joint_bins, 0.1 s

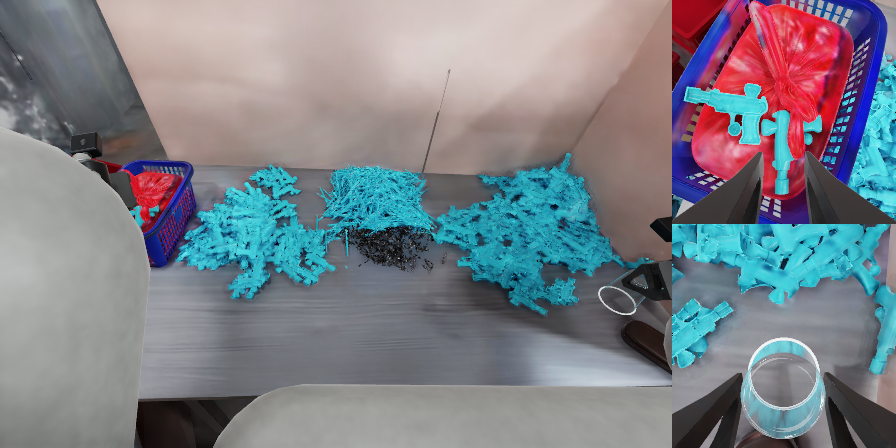R joints 15 59 27 -95 22 45 -46, 448 -549 85, 50 9 -86, 18 -98 0, 51. L joints -44 69 -52 -78 93 19 13, 560 492 194, 66 19 -73, 31 -95 3, 26. Torso joints 599. Base. Camera 64 59 642, 69 0 -72, 1 -100 0

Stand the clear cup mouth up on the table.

133 133 138 119 132 138 124 141 130 134 127 122 135 124 114 74 128 128 128 128
